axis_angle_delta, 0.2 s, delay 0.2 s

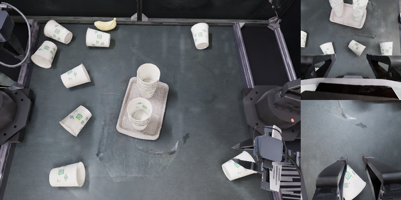R -156 -264 129, 22 62 -75, 97 -24 9, 25. L 14 272 279, 0 -48 -88, -100 -2 1, 63. Camera -244 0 711, 40 -5 -92, -2 -100 5

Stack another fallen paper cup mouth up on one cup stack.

right position: -3.1 -5.4 -0.9; rotation: 0.30 0.00 0.95 8.6; gripper: 2.6
left position: 0.0 0.0 0.0; rotation: 0.59 -0.80 0.10 0.1
